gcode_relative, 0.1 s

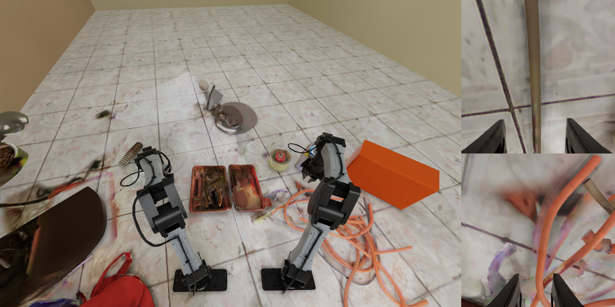R 375 -308 126, 0 1 -100, -76 -65 -1, 23. L 339 350 76, -1 -1 -100, 13 -99 0, 44. Camera -66 76 841, 64 -3 -77, -1 -100 3

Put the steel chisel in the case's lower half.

T1 G91 G1 X0.0 Y0.0 Z0.0 A0.0 B0.0 C0.0 S23.1
T2 G91 G1 X-5.0 Y-0.6 Z-11.8 A-0.2 B0.5 C0.1 S44.4
